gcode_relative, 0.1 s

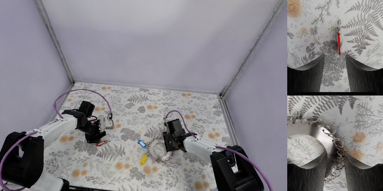R 292 -176 17, 43 14 -89, 31 -95 0, 33. L 276 224 64, 16 -43 -89, -92 -39 2, 40. Camera -87 -32 847, 67 4 -74, 9 -100 3

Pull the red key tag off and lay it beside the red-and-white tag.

T1 G91 G1 X0.0 Y0.0 Z0.0 A0.0 B0.0 C0.0 S0.0
T2 G91 G1 X-0.1 Y-3.2 Z-4.2 A0.0 B0.0 C0.0 S40.0
